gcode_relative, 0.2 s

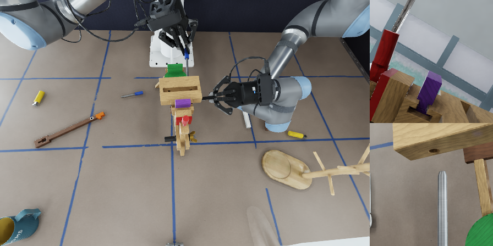R 350 54 313, 13 37 -92, -7 -92 -39, 15. L 532 108 283, 5 -99 -9, -86 -9 50, 0. Camera 807 5 703, -41 7 -91, 6 100 5

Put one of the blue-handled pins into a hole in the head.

T1 G91 G1 X0.1 Y-0.7 Z-0.1 A-0.2 B-0.3 C0.7 S0.0
T2 G91 G1 X0.0 Y0.0 Z0.0 A0.0 B0.0 C0.0 S0.0
